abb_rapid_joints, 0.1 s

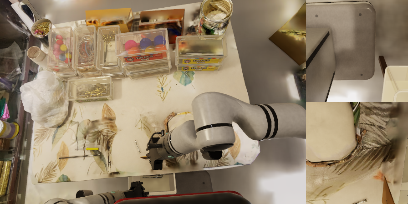R joints 54 104 -134 -109 63 75 180, 174 57 102, -9 44 -89, -99 2 11, 1. L joints 30 -107 130 120 145 75 -291, 54 97 -18, -3 -44 -90, 100 -2 -3, 2. Camera 156 -19 715, 28 8 -96, -9 -99 -11
T_ROB_R: MoveAbsJ [54.4,103.8,-134.1,-109.2,62.8,74.9,180.5], vmax, fine, tool0;
T_ROB_R: g_MoveTo 1.2;
T_ROB_L: MoveAbsJ [30.0,-106.7,129.6,120.4,145.2,74.7,-291.2], vmax, fine, tool0;
T_ROB_L: g_MoveTo 1.7;

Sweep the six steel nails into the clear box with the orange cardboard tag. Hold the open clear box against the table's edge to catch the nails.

T_ROB_R: MoveAbsJ [54.8,103.0,-133.3,-108.8,63.7,74.9,179.6], vmax, fine, tool0;
T_ROB_R: g_MoveTo 0.0;
T_ROB_L: MoveAbsJ [29.7,-106.4,129.8,120.4,145.1,74.4,-291.6], vmax, fine, tool0;
T_ROB_L: g_MoveTo 0.0;
